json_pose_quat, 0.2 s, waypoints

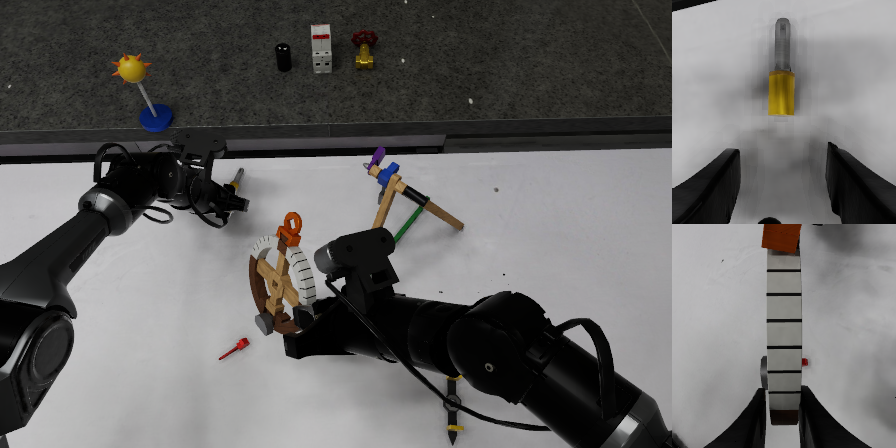R 250 1 214, 36 64 -67, 42 -76 -50, 14. L 511 159 41, 41 -16 -90, -30 -95 3, 46. Camera 91 -23 710, 48 -2 -88, -5 -100 0
{"right": {"position": [0.250, 0.001, 0.214], "rotation": [0.317, -0.903, -0.142, -0.251], "gripper": 0.014}, "left": {"position": [0.511, 0.159, 0.041], "rotation": [0.050, 0.964, -0.145, 0.219], "gripper": 0.046}}

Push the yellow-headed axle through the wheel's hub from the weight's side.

{"right": {"position": [0.250, 0.001, 0.213], "gripper": 0.000}, "left": {"position": [0.521, 0.159, 0.063], "rotation": [0.041, 0.954, -0.153, 0.255]}}
